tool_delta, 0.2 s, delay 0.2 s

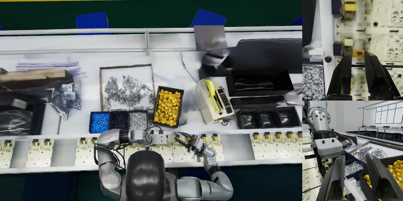R 147 872 134, -87 -18 47, 47 1 88, 28. L 28 976 115, 33 94 -1, 2 -2 -100, 16. Camera 1079, 1 94 34, 100 -1 0

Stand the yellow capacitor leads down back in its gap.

R500500500500500500501 L502497498500501500484
